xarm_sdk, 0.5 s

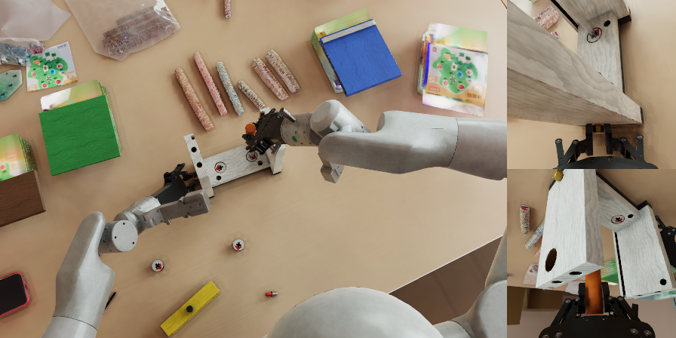R 464 -47 193, 43 41 -80, -69 72 0, 20. L 455 101 34, 41 -67 -61, -87 -8 -49, 14. Camera 130 64 1126, 27 -9 -96, -32 -95 0
right.set_servo_cartesian([463.7, -46.5, 192.9, -179.9, 36.7, -136.0])
right.set_gripper_position(238)
left.set_servo_cartesian([455.3, 100.7, 34.5, -141.3, -38.0, -110.8])
left.set_gripper_position(164)

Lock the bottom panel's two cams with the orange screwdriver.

right.set_servo_cartesian([461.8, -43.8, 191.3, -179.5, 37.0, -154.8])
right.set_gripper_position(0)
left.set_servo_cartesian([455.3, 100.7, 34.5, -141.3, -38.0, -110.7])
left.set_gripper_position(108)
